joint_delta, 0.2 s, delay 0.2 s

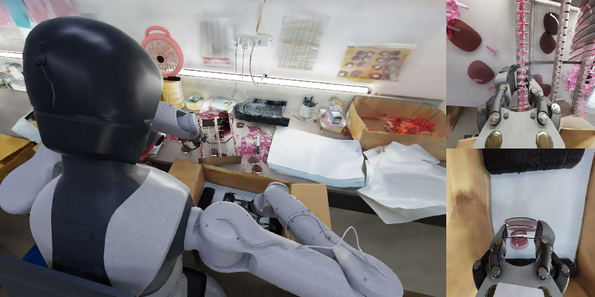R joints -3 12 -17 -132 -45 -45 27, 217 -252 119, 5 51 -86, 100 -7 1, 58. L joints 144 92 -133 -82 -114 35 14, 547 -4 203, 54 -6 -84, 30 -92 26, 16. Camera -181 -279 935, 68 15 -71, 22 -98 0

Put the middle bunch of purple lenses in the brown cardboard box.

R473459447544407526423460 L500500500500500500500484
